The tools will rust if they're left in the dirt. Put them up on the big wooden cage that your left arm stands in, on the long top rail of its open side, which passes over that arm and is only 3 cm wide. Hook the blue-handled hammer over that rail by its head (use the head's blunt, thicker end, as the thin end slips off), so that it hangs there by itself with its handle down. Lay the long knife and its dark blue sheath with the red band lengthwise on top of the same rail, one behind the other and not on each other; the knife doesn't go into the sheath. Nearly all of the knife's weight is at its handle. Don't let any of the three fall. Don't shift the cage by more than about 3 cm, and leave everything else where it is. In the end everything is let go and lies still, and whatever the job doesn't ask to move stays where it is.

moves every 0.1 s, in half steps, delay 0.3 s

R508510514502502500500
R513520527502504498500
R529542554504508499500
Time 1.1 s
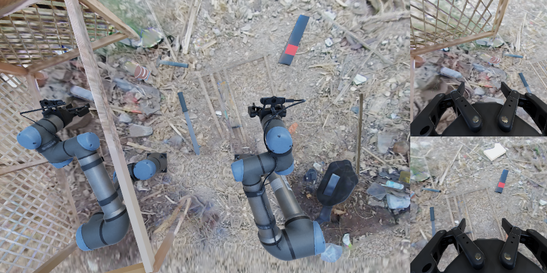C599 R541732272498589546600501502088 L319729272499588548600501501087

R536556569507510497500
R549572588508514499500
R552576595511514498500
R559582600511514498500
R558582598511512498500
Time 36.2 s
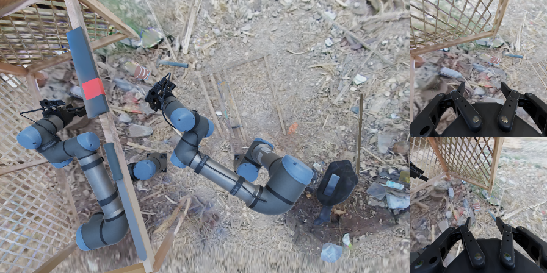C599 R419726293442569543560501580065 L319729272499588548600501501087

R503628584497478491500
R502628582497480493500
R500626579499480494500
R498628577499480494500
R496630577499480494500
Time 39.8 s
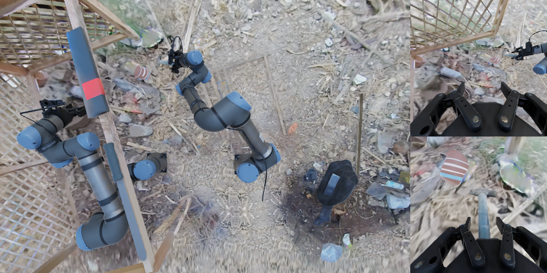C599 R404833347434574511517500599065 L319729272499588548600501501087

R500500500500500500460
R500500500500500500469
R500500500498500500474
R500500500498500500474
R500500500500500500474
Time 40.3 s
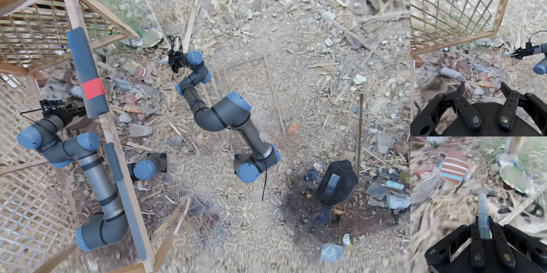C599 R404834347434574511517500599026 L319729272499588548600501501087

hold
hold
hold
hold
R500480500
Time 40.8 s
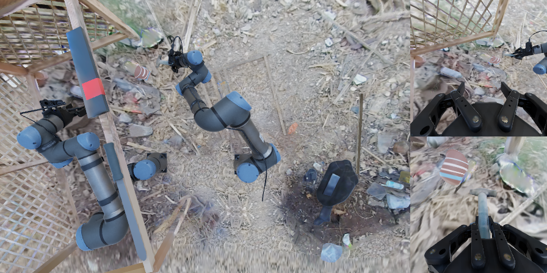C599 R404834347434574511517500599026 L319729272499588548600501501087

R500462500
R498418498498500502490
R495390495497498506490
R490362474484494522490
R488356455475488536490
R494356432465482549490
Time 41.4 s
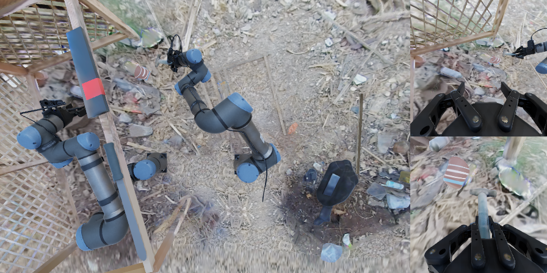C599 R403823346433574509516502599026 L319729272499588548600501501087

R500362421465478551490
R516370411465474549490
R524372409469470547490
R535374407476468544490
R539376405480468543490
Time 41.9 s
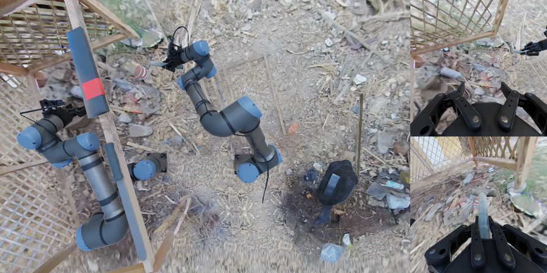C599 R403793331413547483497530595026 L319729272499588548600501501087

R542380404486470542490
R540380403490472543490
R534380400497474542490
R529380397499476542490
R518378398500478543490
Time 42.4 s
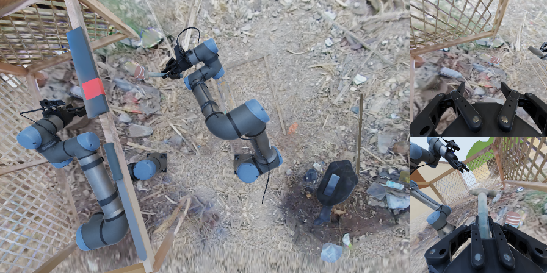C599 R411766309411511456462537585026 L319729272499588548600501501087

R514376399500480545490
R509372404496480544490
R509374406493478541490
R512368413487474540490
R515366415483468538490
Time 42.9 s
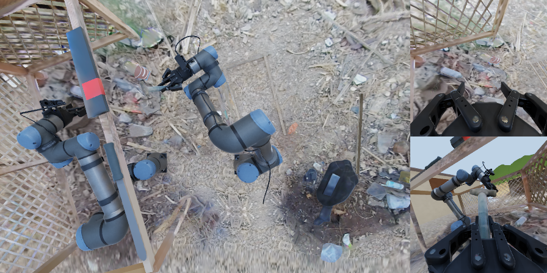C599 R415739287422482441438521575026 L319729272499588548600501501087

R522366421480458535490
R524366421478452533490
R525380429477444528490
R522396435478440522490
R514412444483436517490
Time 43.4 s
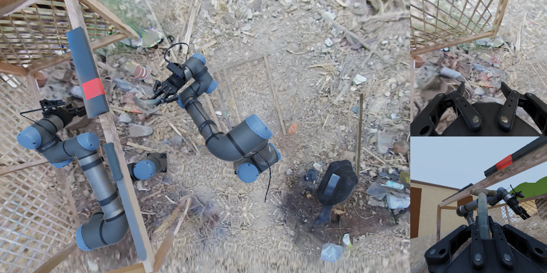C599 R419709268450453428415509553026 L319729272499588548600501501087

R505422448483436513490
R490434455486438508490
R483442458489438504490
R474454465493448503490
R473462471494456501490
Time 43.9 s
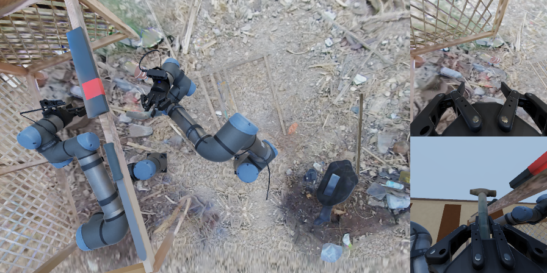C599 R421689255495436423400502505026 L319729272499588548600501501087

R477476480496472499490
R482484485496480499490
R491492492498492500490
R496494497
hold
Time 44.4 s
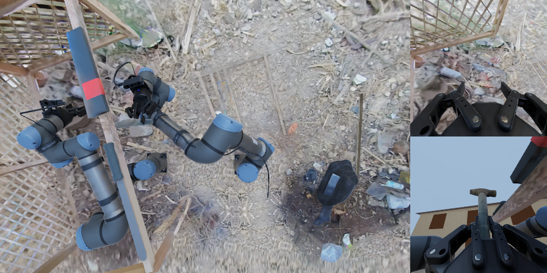C599 R416681249519433428403501474026 L319729272499588548600501501087

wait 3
R491500496
R479500492
R459502489498500500490
R448504485496500499490
R448504485
R454504486496500499490
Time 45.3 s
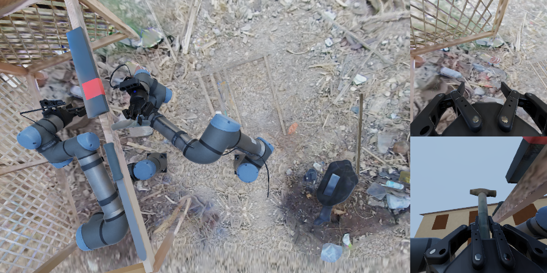C599 R412680247520433429404500473026 L319729272499588548600501501087

R467508492
R475510493
R486510498
R492508499
R498506500
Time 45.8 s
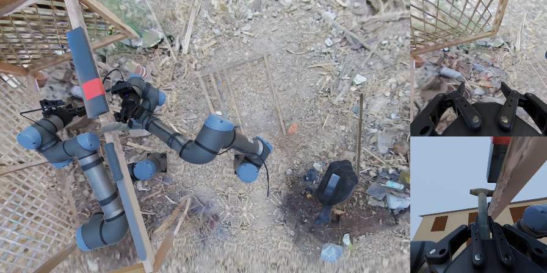C599 R403682245520431431404500473026 L319729272499588548600501501087

R500504498
hold
hold
hold
hold
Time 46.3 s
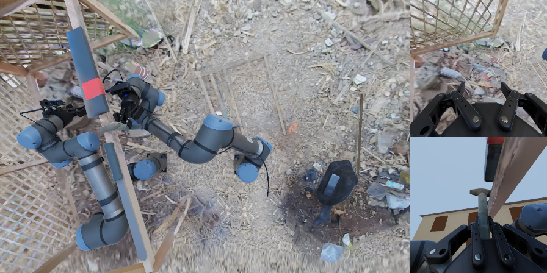C599 R402683245520431431404500473026 L319729272499588548600501501087

R498502500
R498504500
R498504500
R496506499
R496506499
R496506499
R498504500
R498506502
R498506502
R500500500
hold
R498498500
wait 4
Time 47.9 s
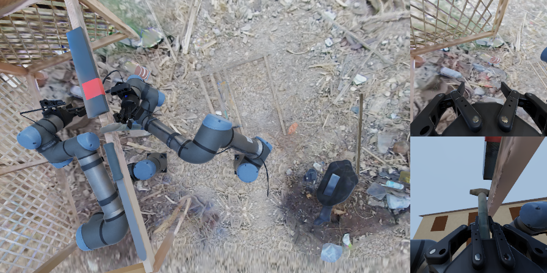C599 R401683244520431431404500473026 L319729272499588548600501501087

R500498500500500500540
R500498500500500500540
R500498500500500500540
R500500500500500500540
R500500500500500500528
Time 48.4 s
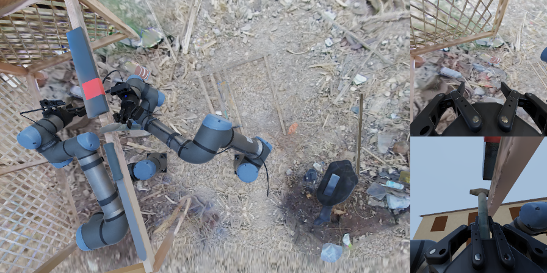C599 R401683244519431431404500473036 L319729272499588548600501501087

R500500500500500500515
hold
hold
hold
hold
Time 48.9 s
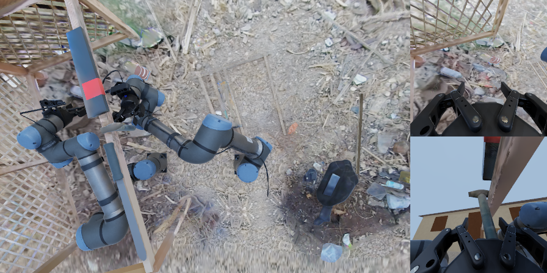C599 R401683244520431431404500473076 L319729272499588548600501501087

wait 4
R498506510
R495510519
R489524541
R484534556
R492546568
R504554570
R524558561
R537558553
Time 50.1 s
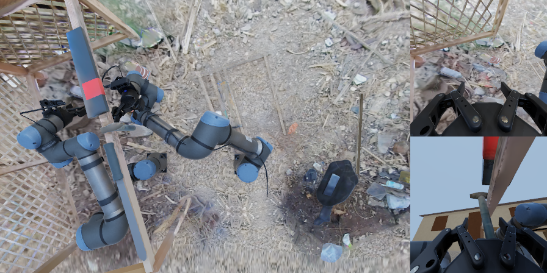C599 R399688253520431431404500473076 L319729272499588548600501501087

R540548538
R533542530
R521528520
R516522515
R506512509
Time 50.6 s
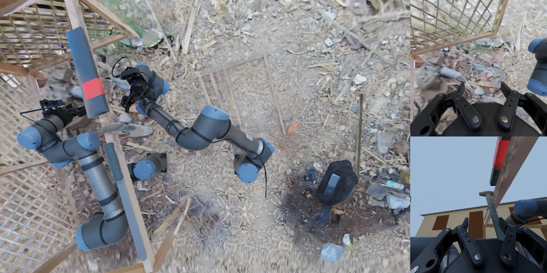C599 R406699264520431430404500473076 L319729272499588548600501501087

R503508505
R500504502
hold
hold
hold
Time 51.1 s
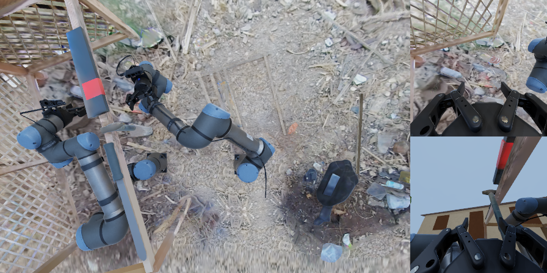C599 R408702266520431431404500473076 L319729272499588548600501501087

hold
hold
hold
hold
hold
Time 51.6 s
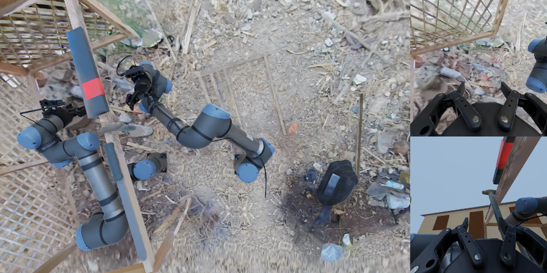C599 R408702266520431431404500473076 L319729272499588548600501501087

hold
hold
hold
hold
hold
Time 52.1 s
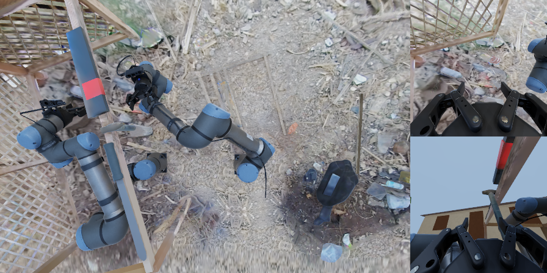C599 R408702266520431431404500473076 L319729272499588548600501501087

done
